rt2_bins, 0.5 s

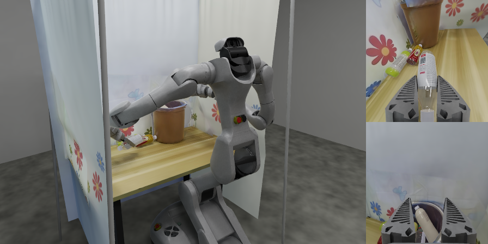R 506 -158 383, 96 26 -8, 26 -97 -2, 109. L 414 284 106, 28 -64 -71, -95 -31 -10, 64. Base. Camera -1075 866 820, 78 -52 -34, -55 -83 0

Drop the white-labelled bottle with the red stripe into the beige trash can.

0 79 173 123 169 130 145 22 120 88 196 77 94 160 169 128 128 128
